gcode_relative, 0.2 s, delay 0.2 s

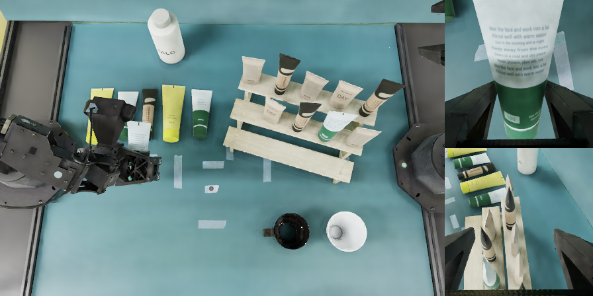R 90 -254 404, 33 80 -50, 92 -39 0, 62. L -12 197 103, 33 -17 -93, -16 -98 12, 37. Camera -173 -2 778, 27 3 -96, 2 -100 -3

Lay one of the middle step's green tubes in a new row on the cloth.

T2 G91 G1 X-8.6 Y21.9 Z-9.8 A1.4 B6.0 C1.1 S23.9
